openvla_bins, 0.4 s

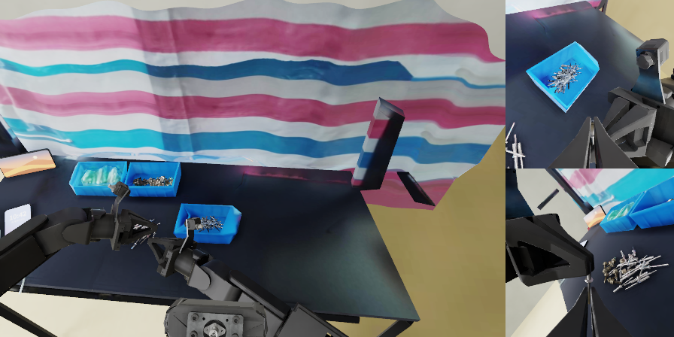R -240 177 856, -86 -36 36, 39 -3 92, 3. L -239 141 845, 84 13 52, 46 35 -82, 3. Camera 883, 3 -62 -79

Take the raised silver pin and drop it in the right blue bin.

128 128 128 127 128 128 0 127 128 128 128 128 129 57
